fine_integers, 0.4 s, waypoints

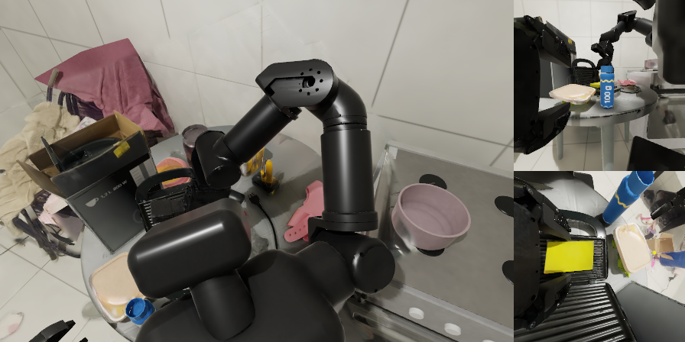R 325 8 63, 6 37 -93, 99 -15 0, 82. L 238 284 104, 43 -88 -18, -8 16 -98, 82. Camera -111 20 808, 60 -33 -73, -50 -87 -1
32516,752,6273,-21717,-18580,-4233,8213,23818,28450,10412,-5013,21543,-18046,8240

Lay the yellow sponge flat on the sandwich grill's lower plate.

32376,569,8840,-21679,-18628,-4251,8240,23824,28454,10408,-5013,21533,-18073,8235
